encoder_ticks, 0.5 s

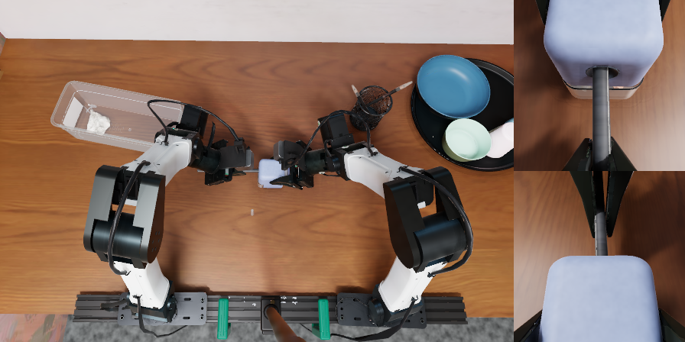R joints 19 111 58 -13 -52 -60, 324 -8 60, 0 83 -56, 100 -1 -2, 57. L joints -10 110 62 -34 43 75, 324 79 49, -1 -68 -74, -100 -1 1, 7. Camera 32 43 895, 33 0 -94, 1 -100 1
2260,3309,2703,1902,1452,1370,57,1929,3305,2756,1659,2534,2903,7

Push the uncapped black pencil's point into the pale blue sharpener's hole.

2277,3312,2708,1917,1465,1401,16,1888,3302,2757,1702,2566,2828,0
